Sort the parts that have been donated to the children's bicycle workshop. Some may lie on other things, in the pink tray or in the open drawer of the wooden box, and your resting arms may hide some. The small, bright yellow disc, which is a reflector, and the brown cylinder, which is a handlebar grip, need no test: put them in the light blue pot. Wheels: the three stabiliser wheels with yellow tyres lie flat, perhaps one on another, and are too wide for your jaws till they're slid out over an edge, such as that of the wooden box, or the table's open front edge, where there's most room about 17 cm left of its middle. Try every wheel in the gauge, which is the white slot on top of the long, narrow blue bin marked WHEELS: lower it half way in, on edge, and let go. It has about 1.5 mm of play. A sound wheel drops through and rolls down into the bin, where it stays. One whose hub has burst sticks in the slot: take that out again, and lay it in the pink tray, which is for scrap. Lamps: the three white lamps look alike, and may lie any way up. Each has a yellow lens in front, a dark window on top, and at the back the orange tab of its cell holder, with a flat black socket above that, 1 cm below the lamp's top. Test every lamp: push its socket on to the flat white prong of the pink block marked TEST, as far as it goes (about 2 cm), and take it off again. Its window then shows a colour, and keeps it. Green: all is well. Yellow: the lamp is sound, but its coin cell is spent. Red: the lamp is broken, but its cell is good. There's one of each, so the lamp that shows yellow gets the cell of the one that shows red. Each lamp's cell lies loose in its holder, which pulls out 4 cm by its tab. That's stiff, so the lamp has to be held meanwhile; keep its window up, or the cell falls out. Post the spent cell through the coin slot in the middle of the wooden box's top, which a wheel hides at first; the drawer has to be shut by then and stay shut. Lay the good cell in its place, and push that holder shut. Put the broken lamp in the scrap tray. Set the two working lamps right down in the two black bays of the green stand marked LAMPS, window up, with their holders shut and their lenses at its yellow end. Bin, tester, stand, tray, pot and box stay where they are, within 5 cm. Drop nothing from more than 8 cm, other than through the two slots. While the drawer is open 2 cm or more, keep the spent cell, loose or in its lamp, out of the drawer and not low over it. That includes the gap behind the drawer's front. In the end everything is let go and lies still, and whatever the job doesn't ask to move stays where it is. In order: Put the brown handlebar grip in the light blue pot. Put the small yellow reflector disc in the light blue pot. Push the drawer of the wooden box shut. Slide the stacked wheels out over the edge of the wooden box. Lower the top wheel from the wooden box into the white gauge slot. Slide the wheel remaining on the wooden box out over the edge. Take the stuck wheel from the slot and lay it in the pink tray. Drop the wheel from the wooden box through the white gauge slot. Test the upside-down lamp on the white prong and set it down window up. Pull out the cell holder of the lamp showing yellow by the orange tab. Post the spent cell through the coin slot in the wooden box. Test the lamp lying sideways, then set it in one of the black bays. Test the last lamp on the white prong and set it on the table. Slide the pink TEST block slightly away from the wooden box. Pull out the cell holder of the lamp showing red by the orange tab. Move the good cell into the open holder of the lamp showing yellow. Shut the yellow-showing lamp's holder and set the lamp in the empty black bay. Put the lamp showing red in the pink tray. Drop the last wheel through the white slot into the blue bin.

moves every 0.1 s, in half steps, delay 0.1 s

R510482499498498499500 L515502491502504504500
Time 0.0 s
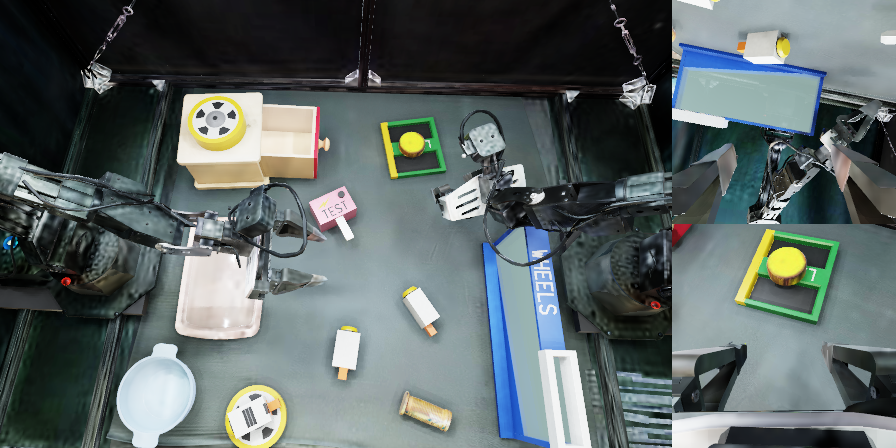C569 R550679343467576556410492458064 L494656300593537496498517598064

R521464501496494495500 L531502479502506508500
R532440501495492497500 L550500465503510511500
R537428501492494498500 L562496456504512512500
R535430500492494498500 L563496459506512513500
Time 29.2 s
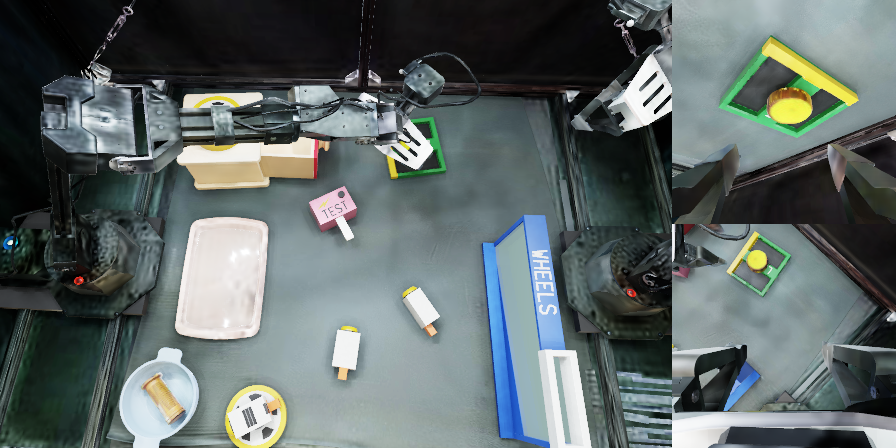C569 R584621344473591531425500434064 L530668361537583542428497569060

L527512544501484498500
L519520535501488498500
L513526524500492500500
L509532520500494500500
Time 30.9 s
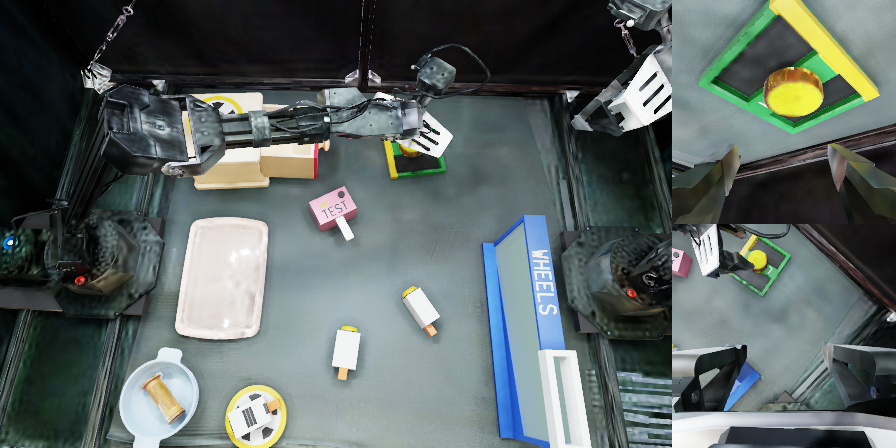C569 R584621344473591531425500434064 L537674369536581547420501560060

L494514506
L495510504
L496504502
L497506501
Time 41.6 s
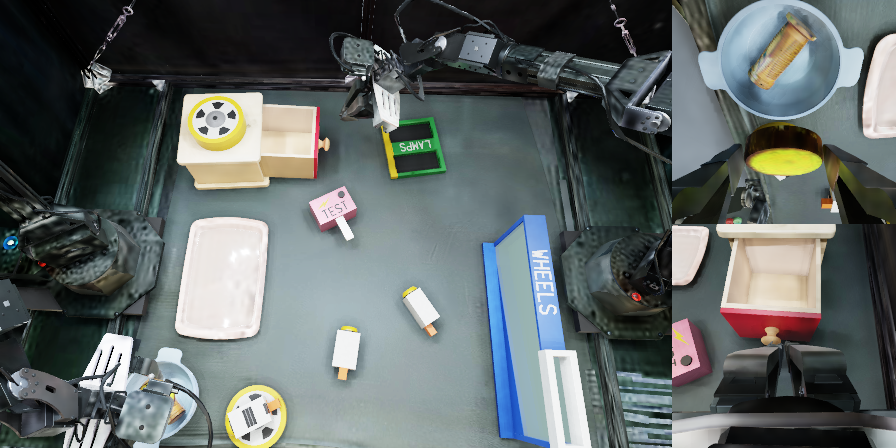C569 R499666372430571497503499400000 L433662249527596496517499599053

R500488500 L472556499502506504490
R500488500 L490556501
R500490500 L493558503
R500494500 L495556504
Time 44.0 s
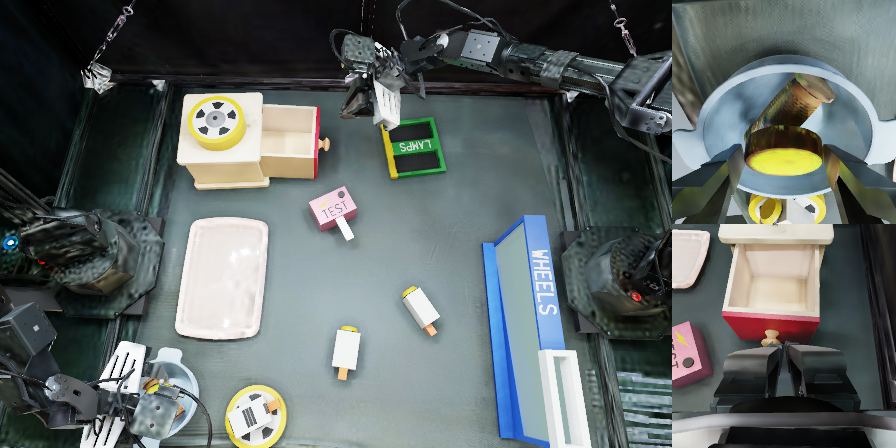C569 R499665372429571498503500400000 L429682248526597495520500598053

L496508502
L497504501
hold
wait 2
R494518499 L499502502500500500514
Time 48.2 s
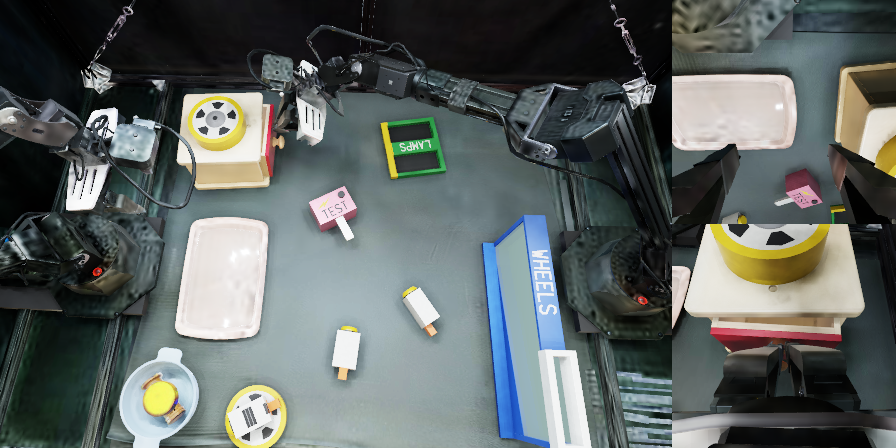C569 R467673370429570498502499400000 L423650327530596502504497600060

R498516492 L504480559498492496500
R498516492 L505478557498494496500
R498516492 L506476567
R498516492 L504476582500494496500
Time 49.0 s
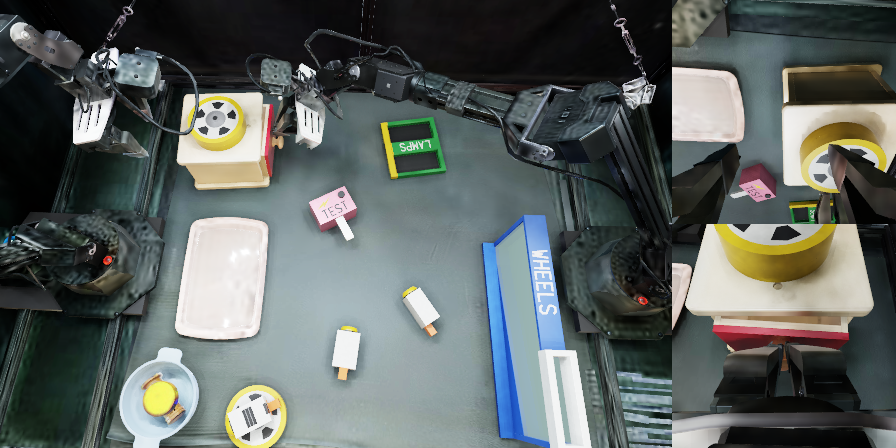C569 R467674369429571497503499400000 L422646349530595502498498600060

R501504503 L505482550500496496500
R501504503 L505484541
R501504503 L506484536500498496500
R501504503 L504484535501498494500
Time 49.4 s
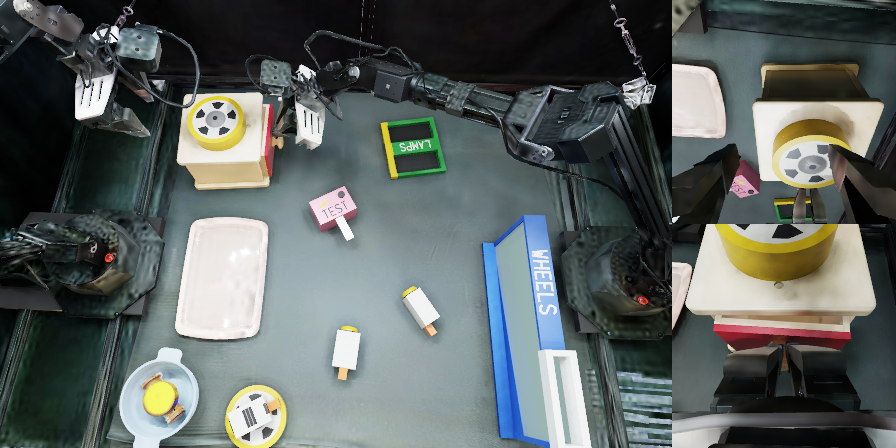C569 R467675368430571497503499400000 L422644356530595502496499600060

R501504503 L503486530
L503486525
L505488519
L506486518502498497500
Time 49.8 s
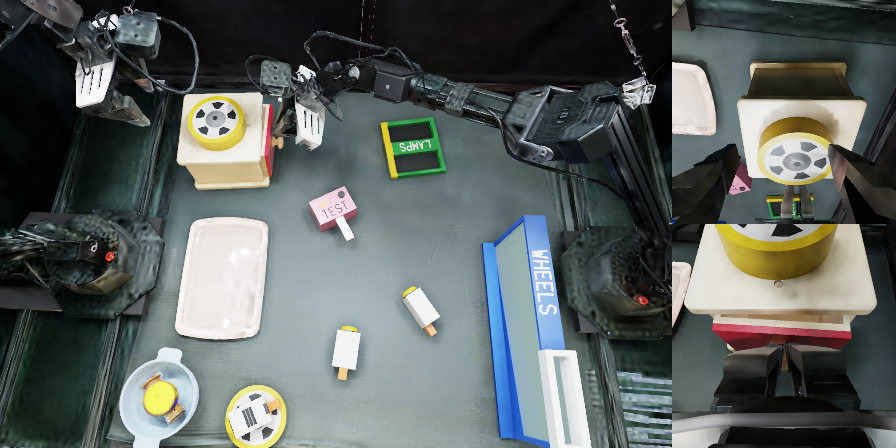C569 R467675368430571497503499400000 L422643360531595503495499600060

L505488519
L504488521
L505488519
L502490515
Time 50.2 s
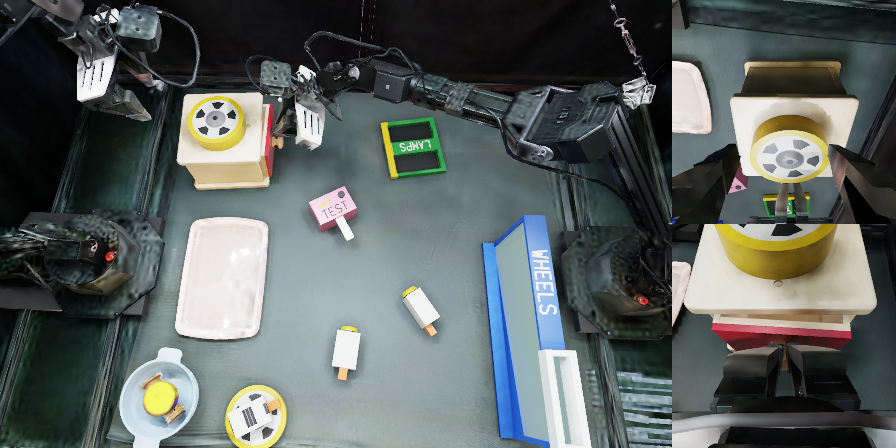C569 R467675368430571497503499400000 L422643363531595503495499600060

L504490509
L504490509
L505490508
L503490507
L503490507
L503490507
L503490507
L503490507
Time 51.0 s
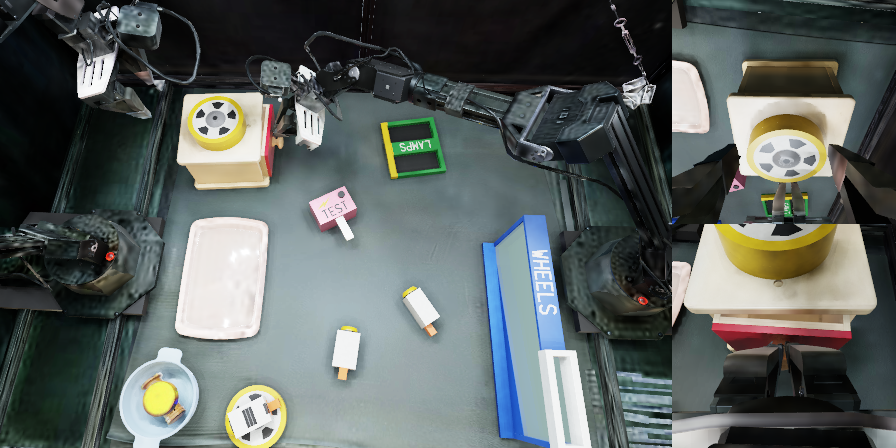C569 R467675368430571497503499400000 L422642363531595503495499600060

L504494505
L502496504
hold
hold
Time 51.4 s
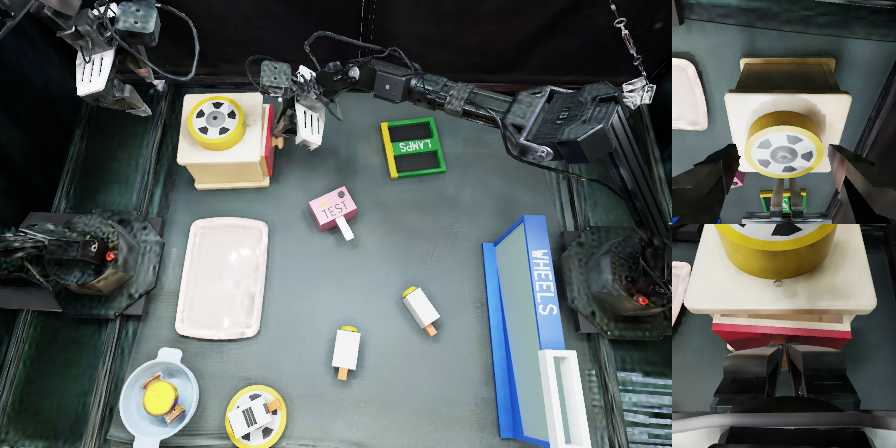C569 R467675368430571497503499400000 L422641364532595503495498600060

R494500499
R489500498
R487500499
R486500496
R484500495
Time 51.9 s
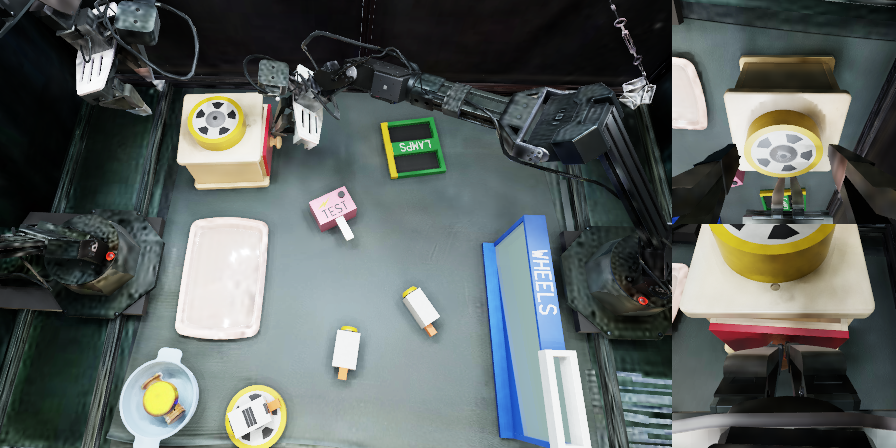C569 R466675369430571498503499400000 L422641364532595504495498600060

R484498495
R483498497
R482498496
R485500493
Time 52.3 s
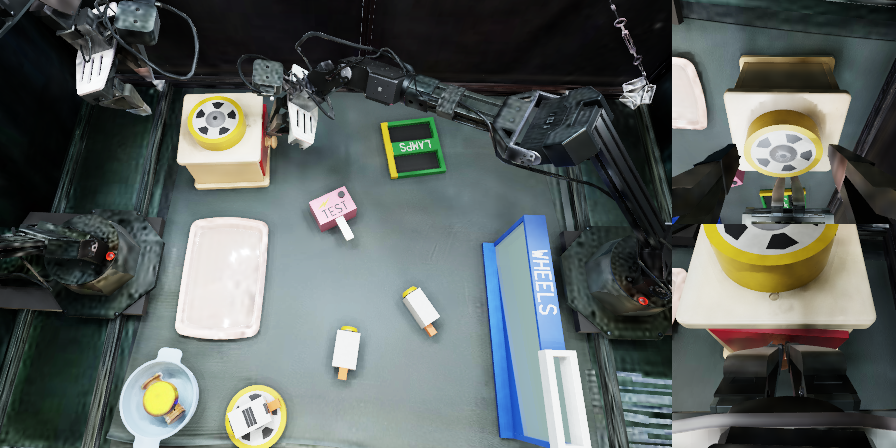C569 R463675369430571498503499400000 L422641364532595504495498600060

R489500495
R494500494
R496500495
R496498495
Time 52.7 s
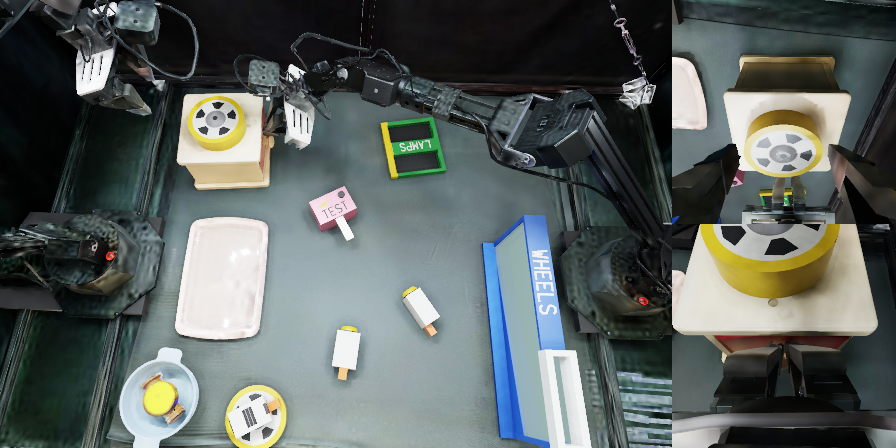C569 R462675369430571498503499400000 L422641364532595504495498600060

R497500493
R497498493
R497498493
R497498493
R497498493
R497500493
R497500493
R497498493
R497498493
R497500493
R497500493
R497500493
R497500493
R497500493
R497498493
R497498493
R497500493
R497500493
R497500493
R497500493
R497500493
R517496499 L507514500
R538492502 L515530502
R554460507497500501514 L523546497498498499500
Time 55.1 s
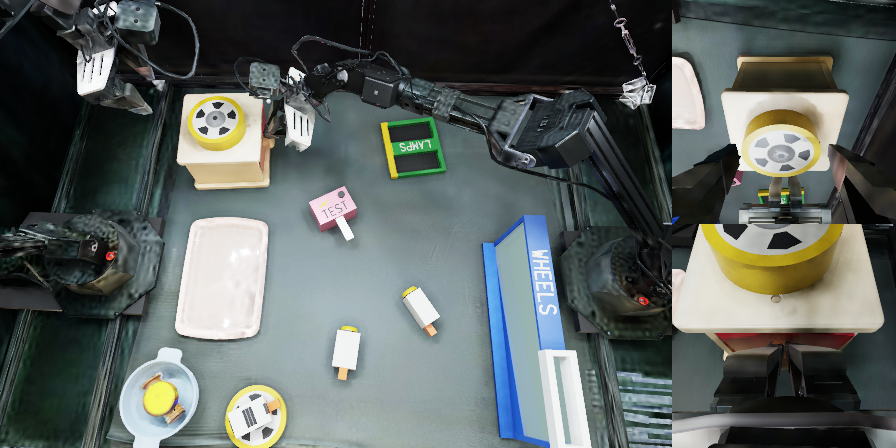C569 R463676368430571497503499400000 L423642365532594504494497600060

R558442509493502500506 L526552495
R550436519493504503500 L522544495
R541444530484510507500 L521542496
R535458531474512508500 L519540495
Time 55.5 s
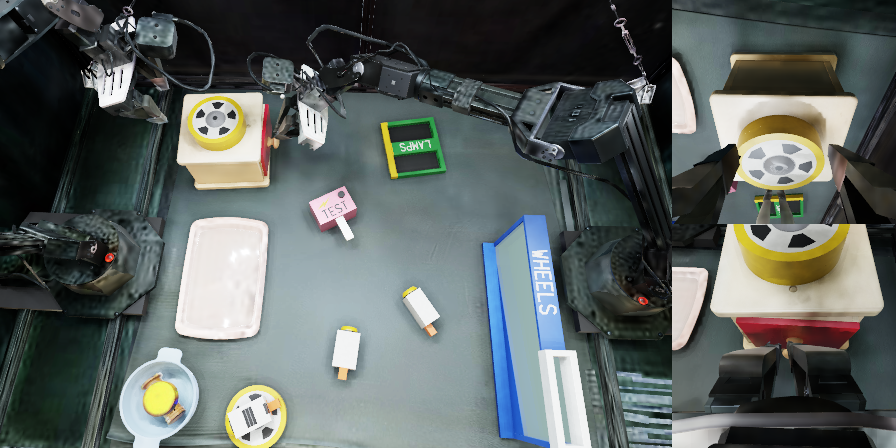C569 R469671365430571493503494400004 L426649365533594505493497600060

R528468527477510507505 L516532493
R525474525471512508507 L513524494
R518472520463514510506 L511522493
R518474520458516512507 L509516494
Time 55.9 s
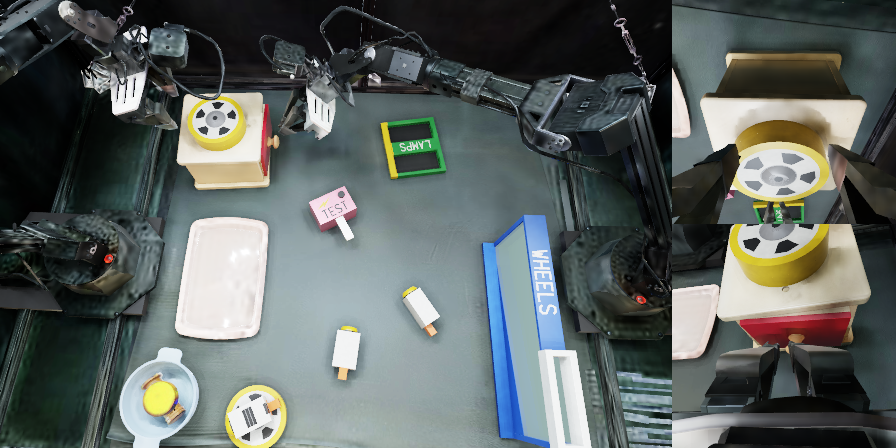C569 R471668366426566485499477403007 L428654365533594505493497600060

R519480523456516511505 L507512493
R519490523455516508508 L504508493
R518500520454514507506 L504506493
R518508520454514507507 L502506492
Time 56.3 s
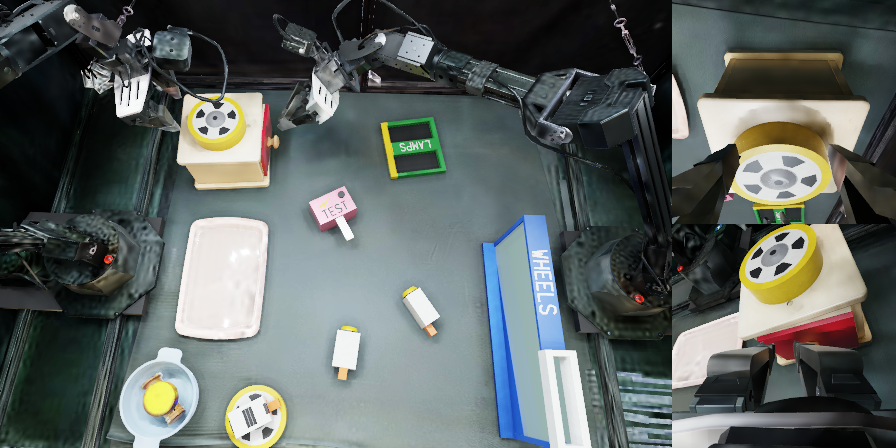C569 R471663366420555476494453412016 L429655365533594505493497600060

R518506520455516508505 L502506492
R518504520454516510507 L501506494
R518506520453516509506 L501506494
R520506521453514509508 L501506494
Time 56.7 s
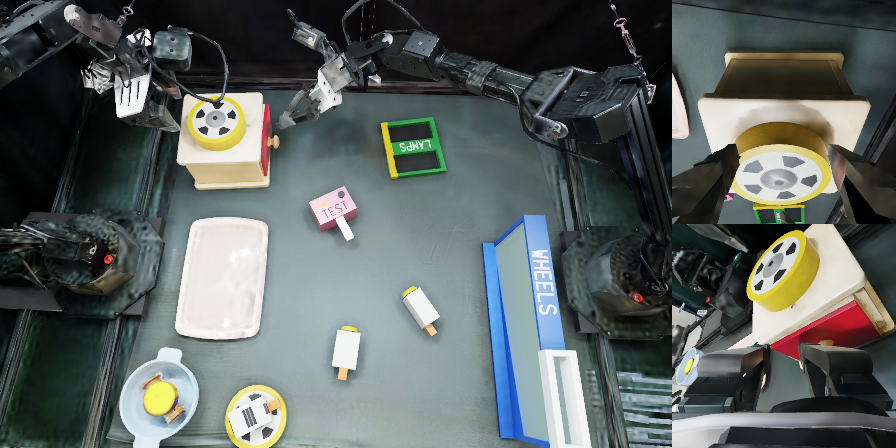C569 R472662366415543469492431428024 L429655365533594505493497600060

R520506521454514507505 L502506492
R520506521455516508507 L502506492
R520504521454516510505 L503504495
R520504521454516510508 L503502495
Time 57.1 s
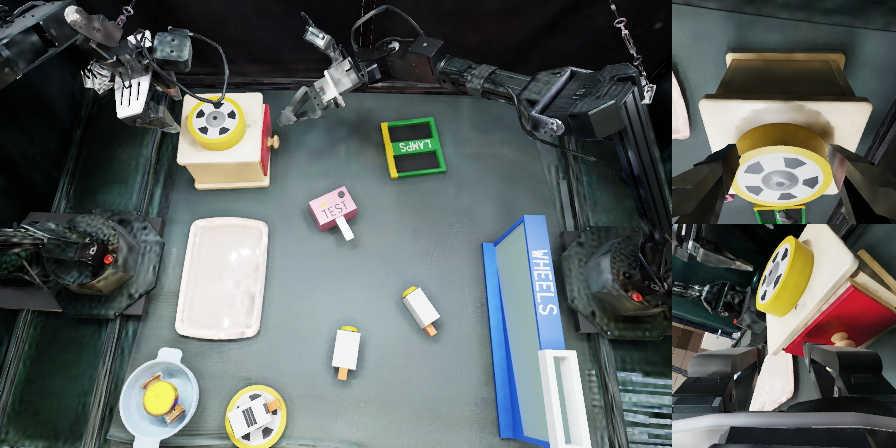C569 R472661365411529466491413451032 L429655365533594504493498600060

R520504524454514510505 L502502497
R520504524454514510507 L502502497
R519504523454516510505 L502502497
R520504524457516509507 L502502497
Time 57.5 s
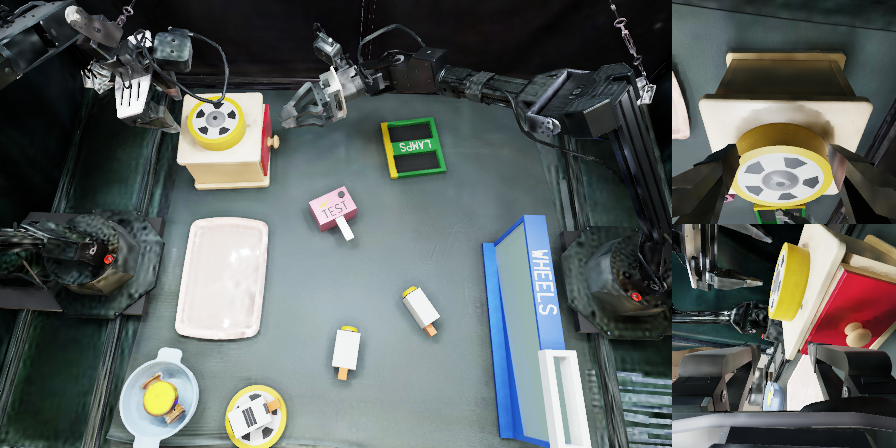C569 R472660365407514467494403477041 L429655365533594504494498600060

R520504521460514508505 L502502497
R518506520470510507504 L502502497
R515506518478508505500 L502502497
R514510516489504503500 L502502497
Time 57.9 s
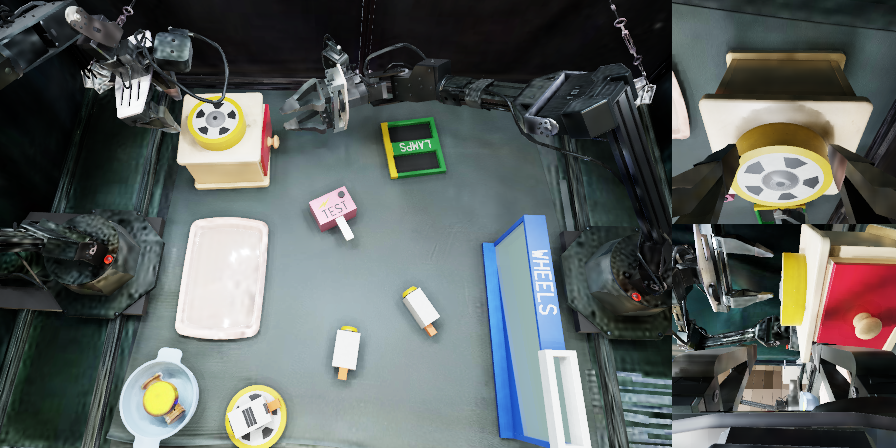C569 R473660366404503471498400498046 L429655365533594504494498600060

R515508514495502501500 L500502496
R516510512
R515510514
R515510514
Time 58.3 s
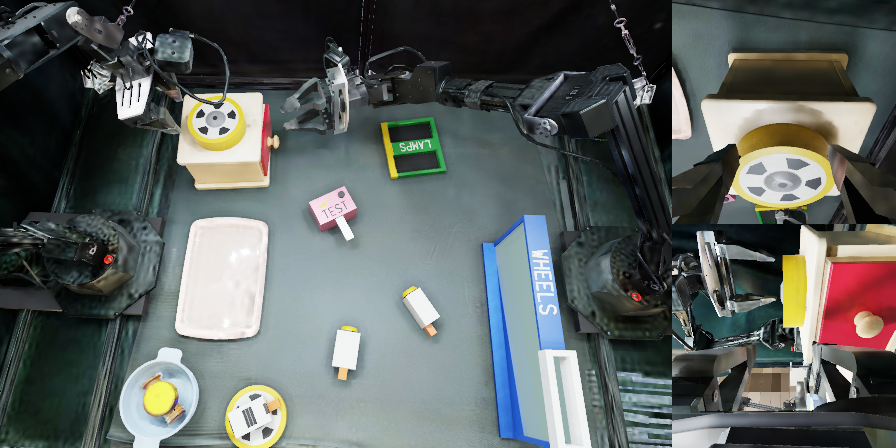C569 R473660367404501472499400502047 L429656365533594504494498600060

R515510514
R515510514
R515510514
R515510514
R515510514
R512506515
R509504512
R505504510
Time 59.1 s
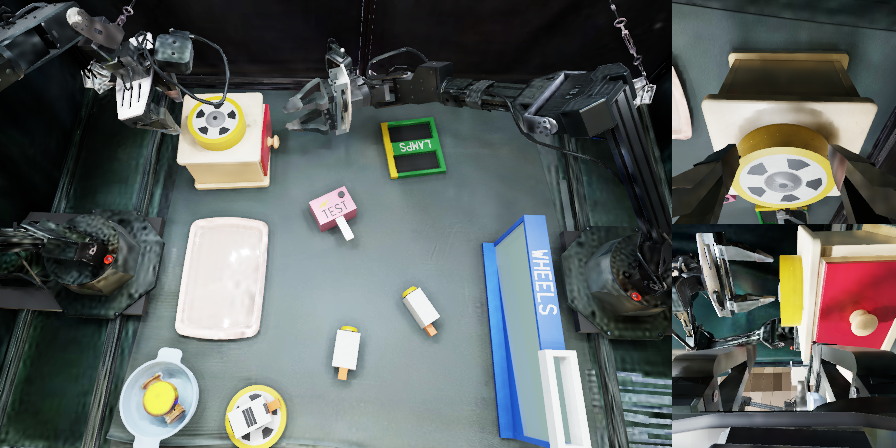C569 R474660367404501472499400503047 L429656364533594504494498600060

R504504505
hold
R502502504
R502502504
R502502504
R502502504
R502502504
hold
R502500504
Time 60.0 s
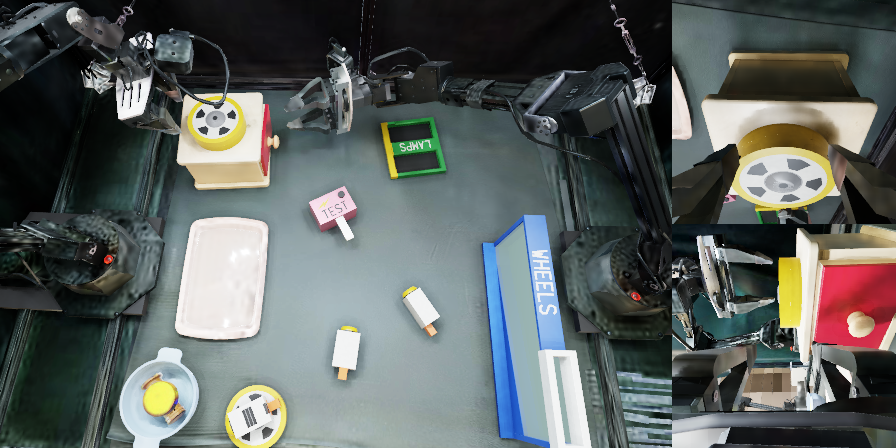C569 R475661368404501472499400503047 L429656364533594504494498600060

hold
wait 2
R496504500
R493506500
R488506500
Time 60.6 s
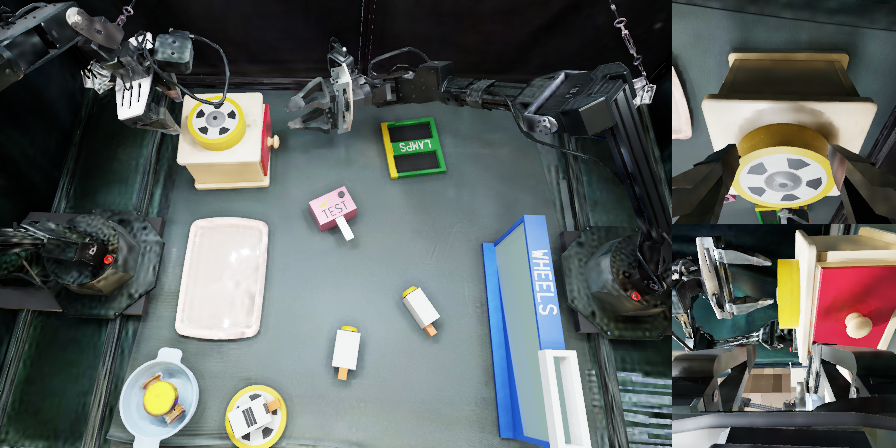C569 R475662368404501472498400503047 L429655364533594504494498600060

R484504500
R484500500
R482496498
R480496497
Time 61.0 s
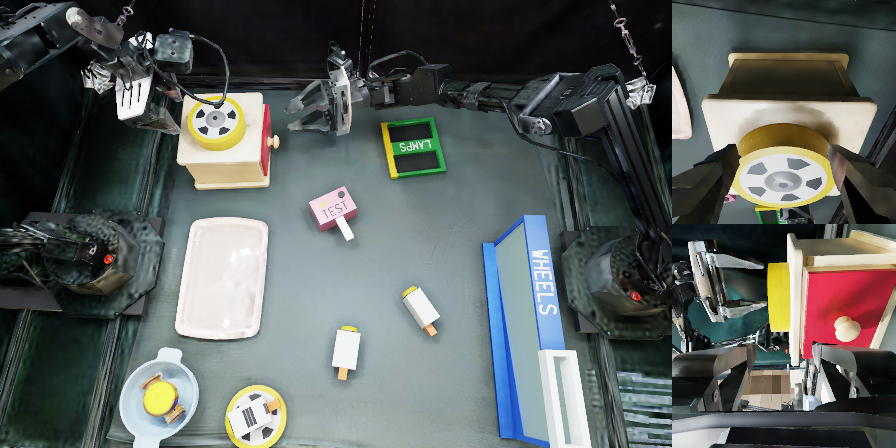C569 R474664369404501473498400503047 L429655364533594504494498600060

R479498496
R476498493
R480494490
R480492490
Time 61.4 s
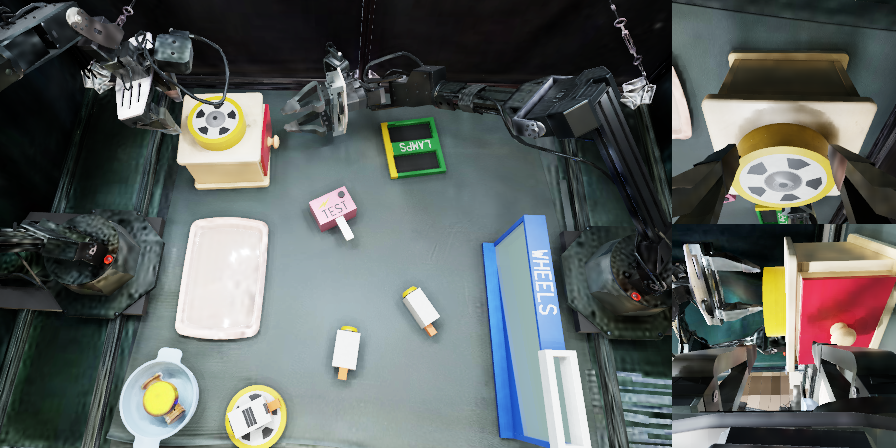C569 R472666370404501473498400503047 L429655364533594504494498600060

R479492492
R475494494
R479492492
R477490491
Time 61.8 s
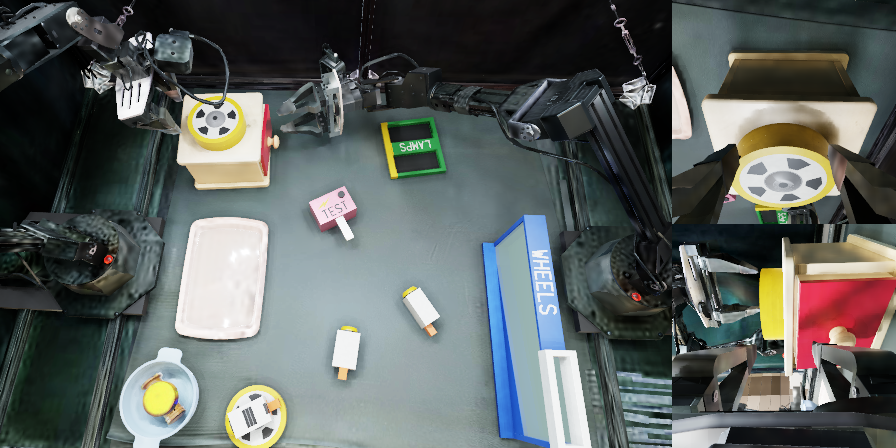C569 R470666370404501473498400503047 L429655364533594504494498600060

R477490491
R476490490
R476488493
R475488492
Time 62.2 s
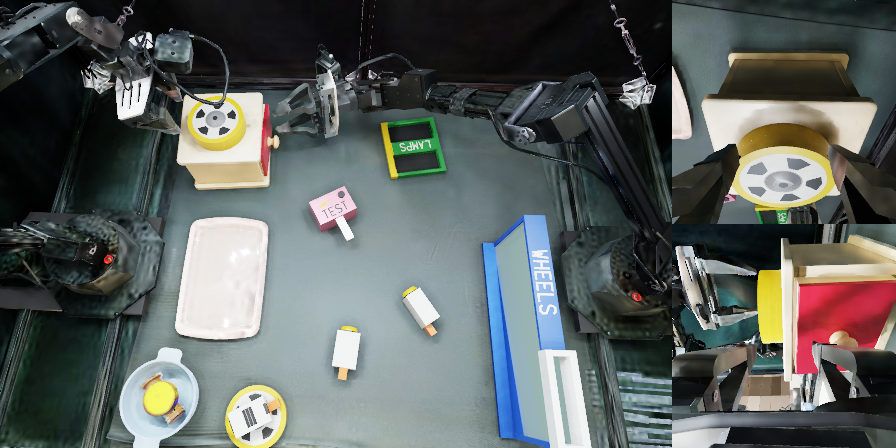C569 R468667370404501473498400503047 L429655364533594504494498600060

R475490492
R476488490
R476488490
R476488490
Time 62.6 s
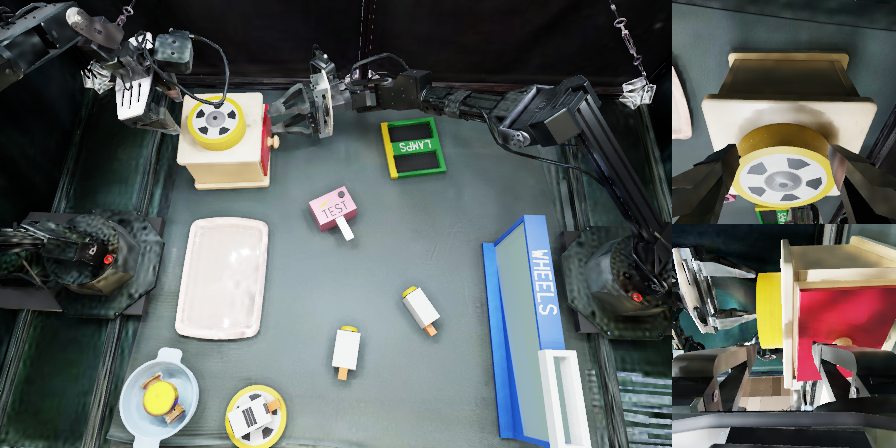C569 R465667370404501474498400503047 L429655364533594504494498600060

R476486490
R476488490
R477488488
R481488489
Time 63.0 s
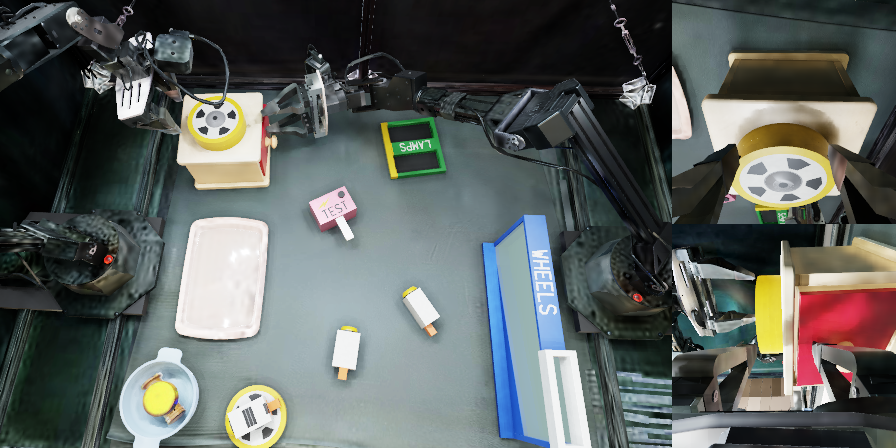C569 R463667370404501474498400503047 L429655364533594504494498600060

R487488490
R489488491
R488488488
R490486489
R490488489
R490488489
R490488489
R490488489
R490488489
R490488489
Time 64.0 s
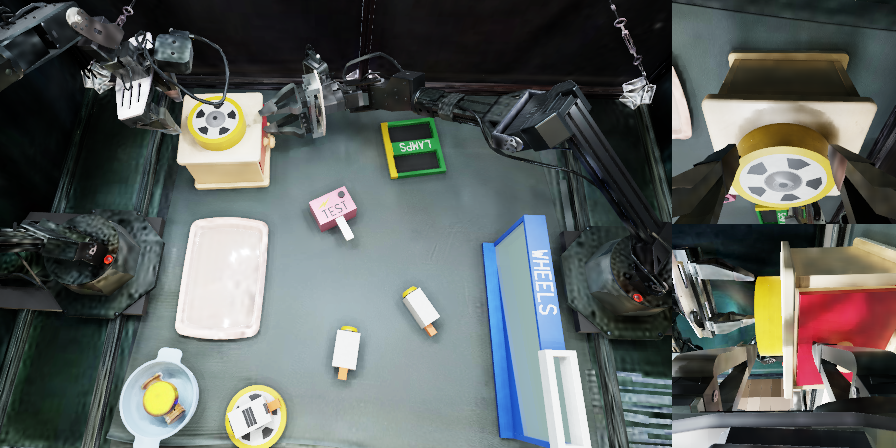C569 R462666370404501474498400503047 L429655364533594504494498600060

R493492493
R494492494
R500500500
hold
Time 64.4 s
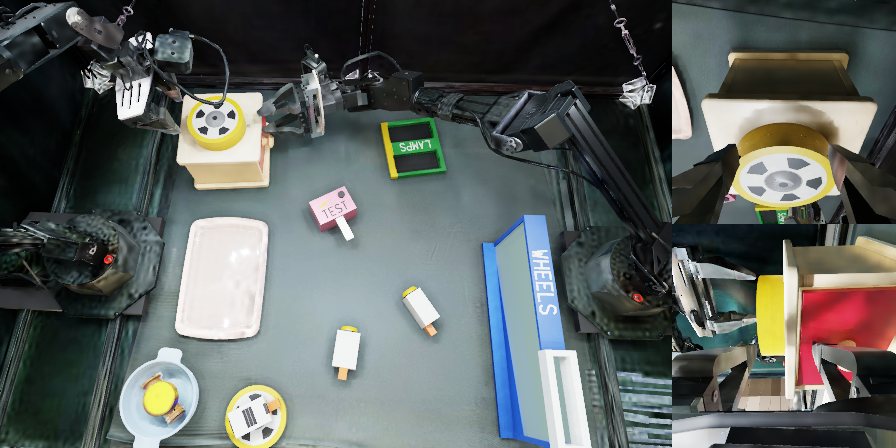C569 R462666369404501473498400503047 L429655364533594504494498600060

hold
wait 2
R504498500 L500514500
R512496500 L502526501
R522492502 L503538499
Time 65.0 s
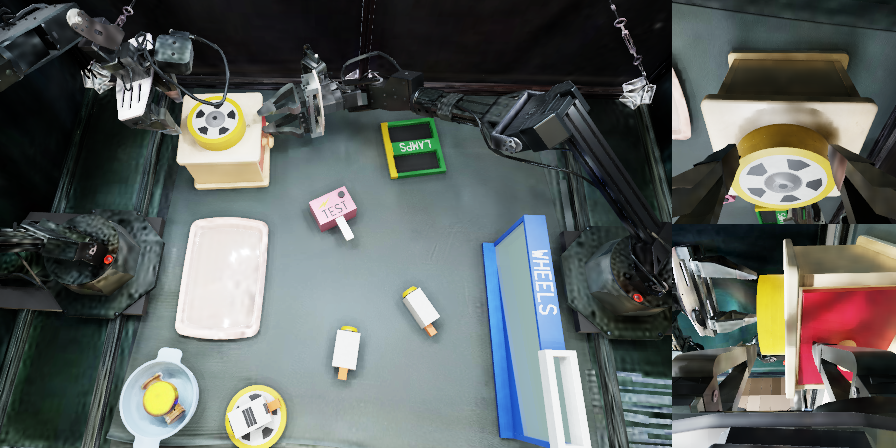C569 R462666369404501472499400503047 L429656364533594504493498600060

R534488506 L503542499
R541470506 L509536501
R545456511 L516528500
R545454514 L523518500
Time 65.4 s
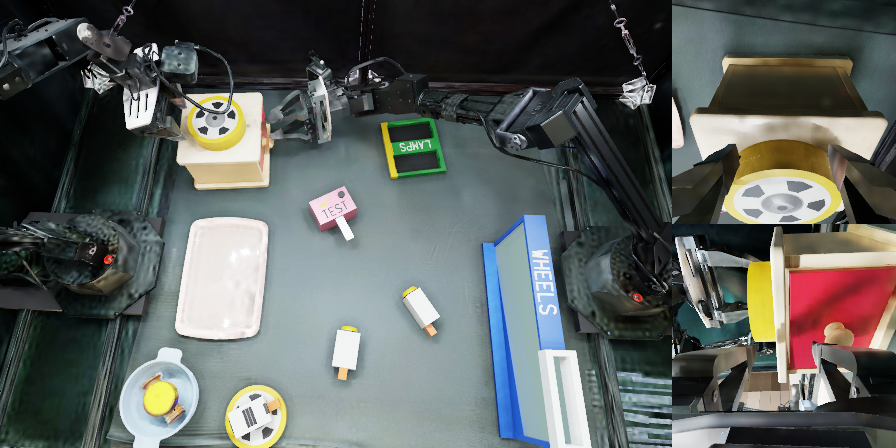C569 R466668367404502471497400503047 L430661365533594505493497600060

R542460512 L522512499
R537464509 L519510500
R530468509 L517506503
R524468510 L518504504
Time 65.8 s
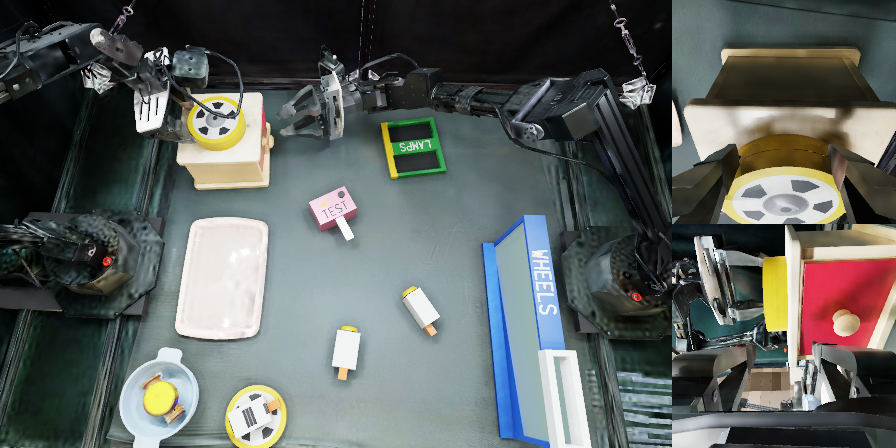C569 R471665367404502471497400503047 L433663364533594504493498600060

R524472510 L521504504
R520474510 L518504504
R516476512 L518502504
R513478513 L520502505
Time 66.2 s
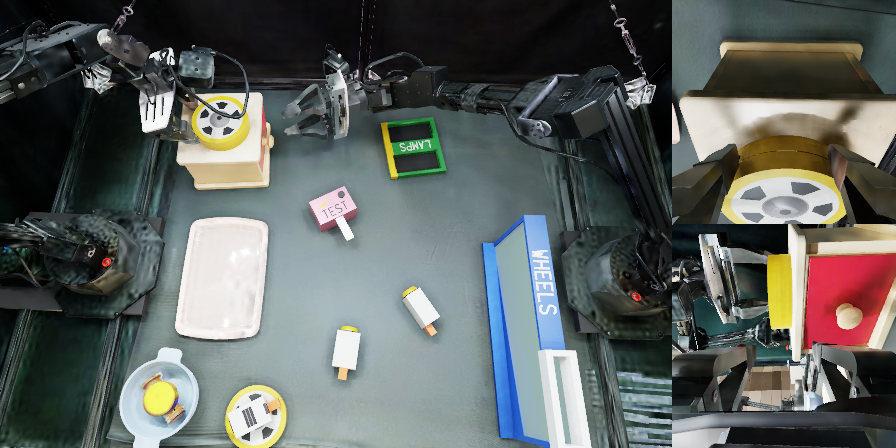C569 R473663366404501471497400503047 L435663364533594504493498600061

R512478512 L520502505
R511478513 L516502505
R511478513 L511500505
R511480513 L507500504
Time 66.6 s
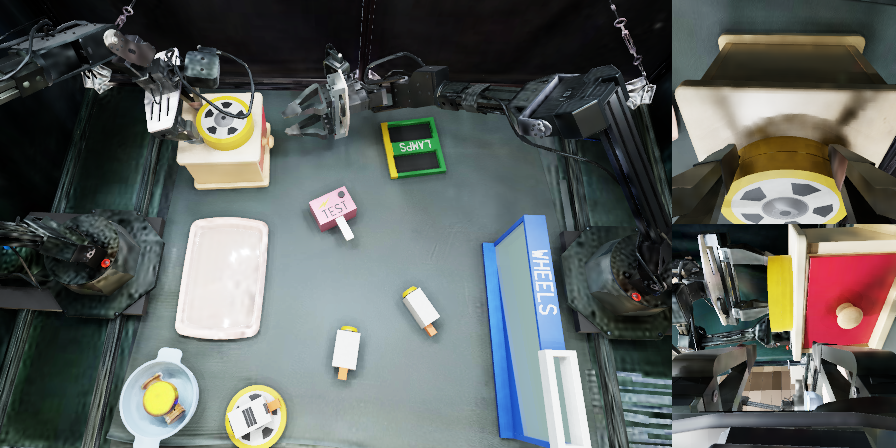C569 R473663366404501471497400503047 L437663364532594504493498600061

R511478513 L507500504
R511478513 L507500504
R508484510 L507500504
R504492505 L507500504
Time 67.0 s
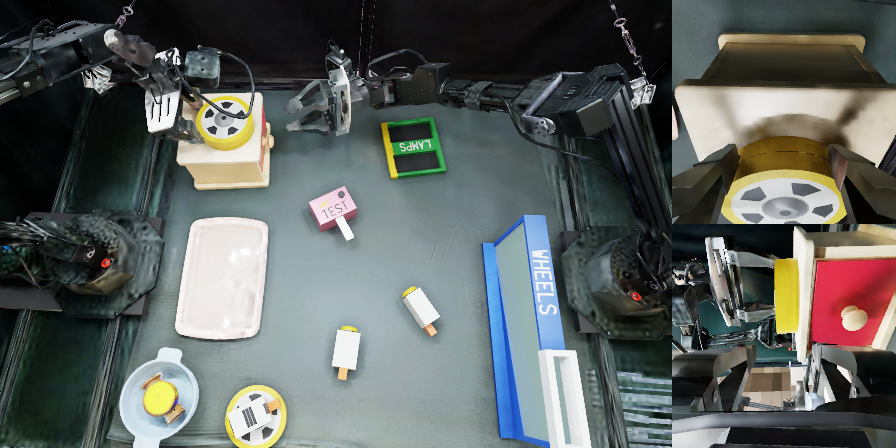C569 R474661368404501472498400503047 L437663364532594504493498600061

L505500503
L505500503
L505500503
L503500502
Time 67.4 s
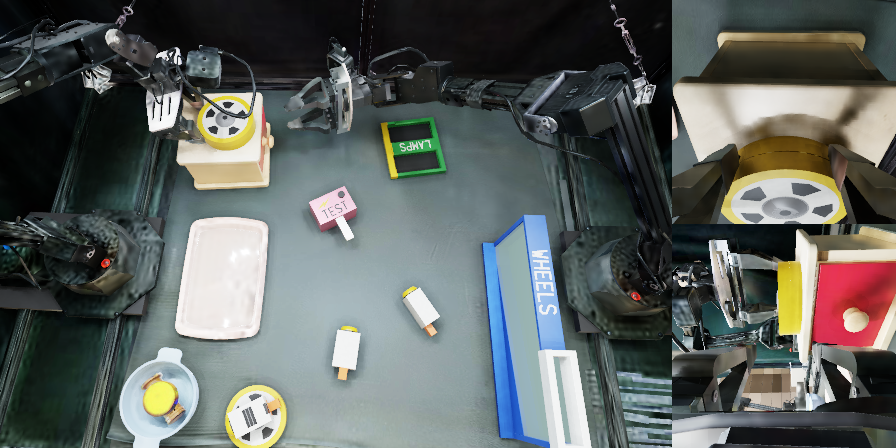C569 R475661368404501472498400503047 L438663365533594504494498600061

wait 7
L508502502
L515502502
L509494501
L498486499
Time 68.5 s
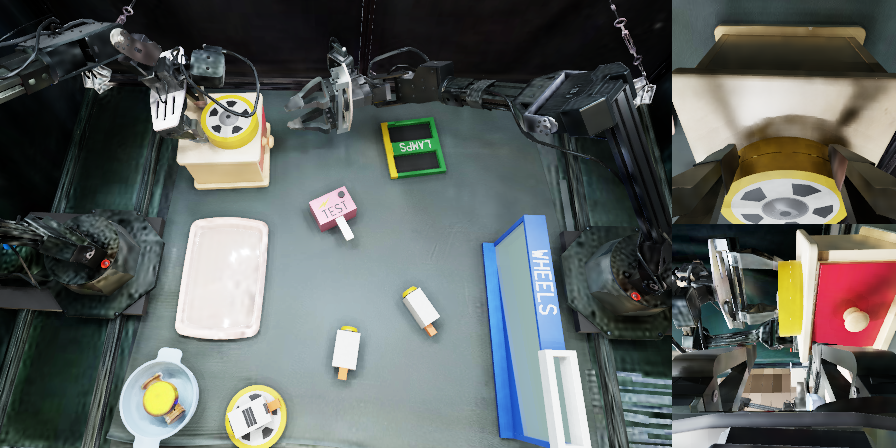C569 R475661368404501472498400503047 L439663365533594504493498600061

L497482498
L498478499
L508480502
L517486503
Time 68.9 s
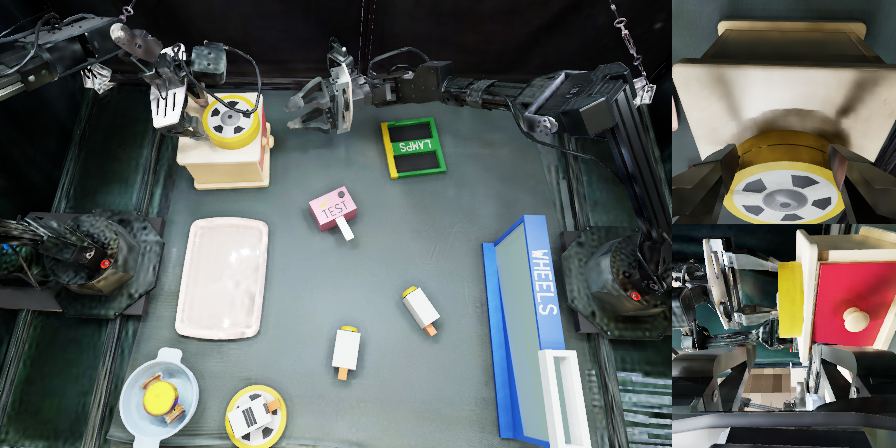C569 R475661368404501472498400503047 L440662365533595503493499600061

L522492502500500500500
L522496502
L513498501
L512500500
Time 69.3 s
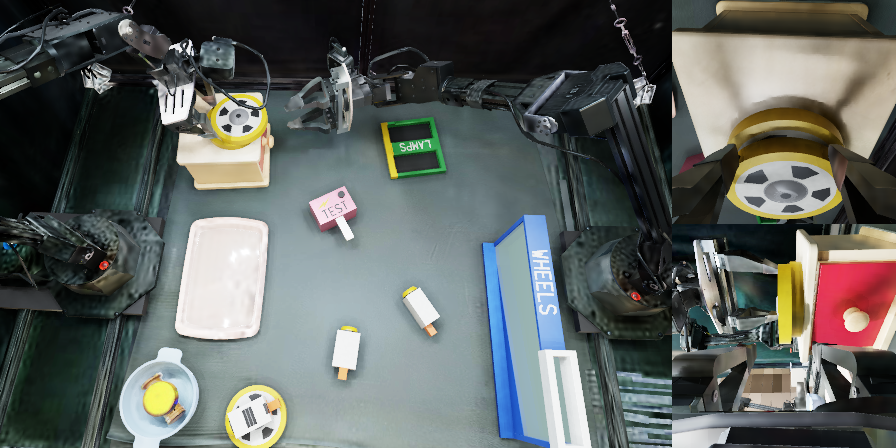C569 R475661368404501472498400503047 L444660365533594503493499600061

L511500502
L515498502
L508500502
L509500501
